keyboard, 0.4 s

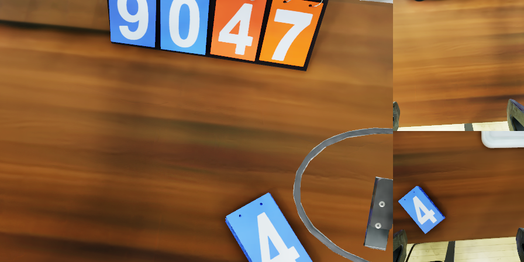R 243 552 136, 7 90 43, 99 0 -16, 98. L -306 538 238, 7 87 48, 99 1 -16, 98. Camera 861, 1 93 38, 100 -1 0

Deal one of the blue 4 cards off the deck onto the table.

R> a27 f34 w5 k5 q6 l1
